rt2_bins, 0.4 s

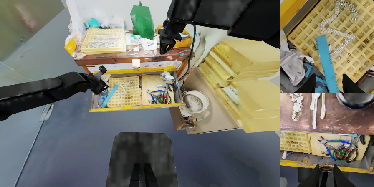R 644 -94 316, 5 15 -99, 9 -99 -14, 17. L 509 243 182, 53 -24 -82, -64 -74 -20, 34. Base. Camera 219 21 567, 52 1 -85, 2 -100 0

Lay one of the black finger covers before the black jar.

0 166 135 130 128 122 124 223 121 139 107 118 119 151 145 128 128 128
